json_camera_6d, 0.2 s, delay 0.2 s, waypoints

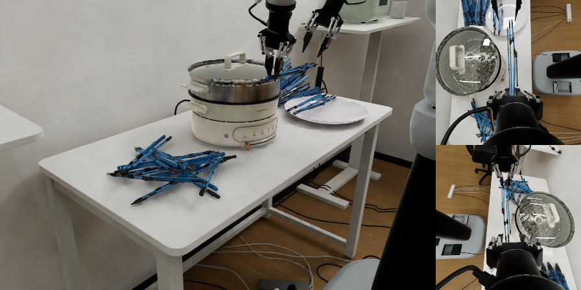R 274 -274 1137, -40 90 16, -72 -42 55, 50. L 140 -176 995, -1 80 60, 76 40 -52, 17. Camera 483, 0 -92 -40
{"right": {"position": [0.274, -0.274, 1.137], "rotation": [-0.563, -0.104, -0.820, -0.722, -0.421, 0.549], "gripper": 0.050}, "left": {"position": [0.140, -0.176, 0.995], "rotation": [0.656, -0.449, 0.607, 0.755, 0.404, -0.517], "gripper": 0.017}}

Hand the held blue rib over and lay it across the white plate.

{"right": {"position": [0.254, -0.280, 1.102], "rotation": [-0.563, -0.101, -0.820, -0.730, -0.404, 0.551], "gripper": 0.050}, "left": {"position": [0.160, -0.210, 1.012], "rotation": [0.649, -0.450, 0.614, 0.761, 0.400, -0.511], "gripper": 0.000}}
